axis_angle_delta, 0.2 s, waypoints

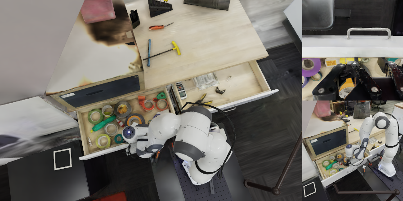R 254 365 -59, -3 1 -100, 1 100 1, 45. Camera 115 285 1269, 27 -9 -96, -29 -96 0

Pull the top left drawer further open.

position: -0.7 -0.5 0.7; rotation: -0.30 -0.94 -0.14 1.1; gripper: 4.5
